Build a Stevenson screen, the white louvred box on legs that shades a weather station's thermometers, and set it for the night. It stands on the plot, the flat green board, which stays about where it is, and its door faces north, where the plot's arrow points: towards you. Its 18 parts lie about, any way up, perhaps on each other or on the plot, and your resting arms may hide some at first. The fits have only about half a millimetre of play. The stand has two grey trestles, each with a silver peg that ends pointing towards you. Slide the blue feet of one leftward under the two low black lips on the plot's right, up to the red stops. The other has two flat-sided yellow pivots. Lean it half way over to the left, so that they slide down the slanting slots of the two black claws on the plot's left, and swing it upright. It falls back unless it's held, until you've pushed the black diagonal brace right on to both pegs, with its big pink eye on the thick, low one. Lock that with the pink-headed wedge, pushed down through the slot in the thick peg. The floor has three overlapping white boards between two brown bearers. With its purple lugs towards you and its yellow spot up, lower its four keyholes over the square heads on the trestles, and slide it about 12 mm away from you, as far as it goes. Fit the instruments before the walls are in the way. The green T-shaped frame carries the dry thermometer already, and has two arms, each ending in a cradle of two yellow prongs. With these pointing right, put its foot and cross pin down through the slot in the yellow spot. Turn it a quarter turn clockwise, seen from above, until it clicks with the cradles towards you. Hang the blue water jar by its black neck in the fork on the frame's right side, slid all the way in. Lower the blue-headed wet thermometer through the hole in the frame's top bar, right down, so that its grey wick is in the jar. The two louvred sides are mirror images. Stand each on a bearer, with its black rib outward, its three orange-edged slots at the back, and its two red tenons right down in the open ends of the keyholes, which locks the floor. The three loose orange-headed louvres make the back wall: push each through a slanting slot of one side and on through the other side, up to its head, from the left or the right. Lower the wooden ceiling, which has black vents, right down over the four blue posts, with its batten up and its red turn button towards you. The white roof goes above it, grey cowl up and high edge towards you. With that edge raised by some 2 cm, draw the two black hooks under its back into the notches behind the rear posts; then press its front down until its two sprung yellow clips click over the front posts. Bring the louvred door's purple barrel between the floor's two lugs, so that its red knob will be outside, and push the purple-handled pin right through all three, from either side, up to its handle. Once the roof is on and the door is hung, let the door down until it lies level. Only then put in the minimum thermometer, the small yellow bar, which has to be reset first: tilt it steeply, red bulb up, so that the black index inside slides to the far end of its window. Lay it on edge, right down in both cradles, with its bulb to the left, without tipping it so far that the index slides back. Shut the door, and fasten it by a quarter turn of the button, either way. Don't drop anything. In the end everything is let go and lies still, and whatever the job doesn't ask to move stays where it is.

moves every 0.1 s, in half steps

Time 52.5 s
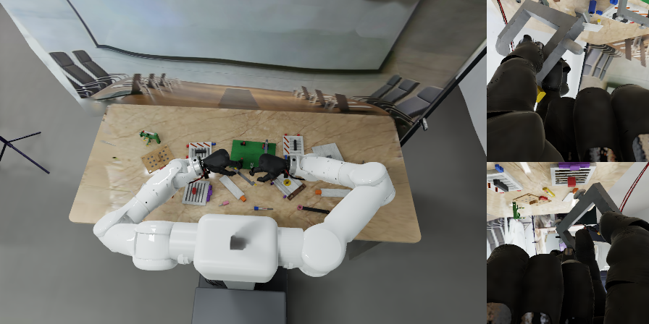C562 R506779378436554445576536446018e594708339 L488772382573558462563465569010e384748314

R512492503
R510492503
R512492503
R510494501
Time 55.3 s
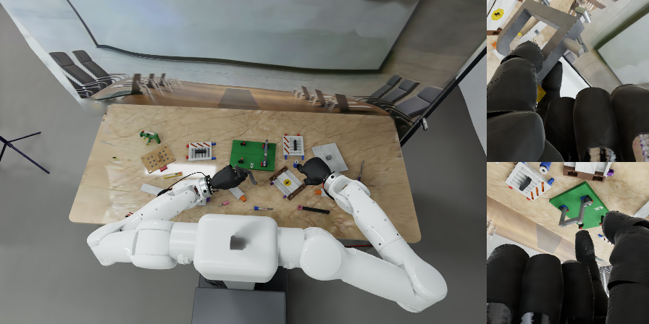C562 R555769375449586503524517404022e611716266 L492776377556575536569434530010e381748303

R526490495504516494506 L504504492514498503495
R534492494501518490506 L502502496520498505495
R534492494501518490500 L504504492516498505495
R524494497504512494500 L504502494512498503495
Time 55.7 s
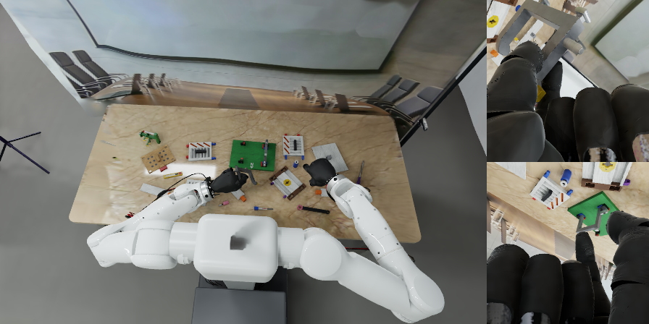C562 R561767374456589510513517402027e609718260 L492777376553572545571433523010e381748302

R510498497502506498500 L504502494520496505495
L504504492531496508495
L507508488532496508495
L507506490534494508495
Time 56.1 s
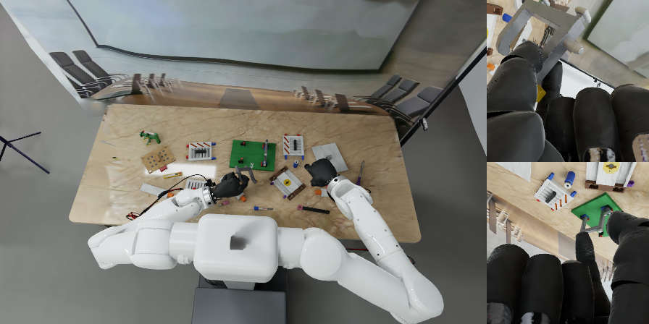C562 R562767374456589511512518402027e608718258 L493777375547562563574434509010e382749300

L505508490532494508495
L505510490531494508495
L506510492532494508495
L506510492532494506495
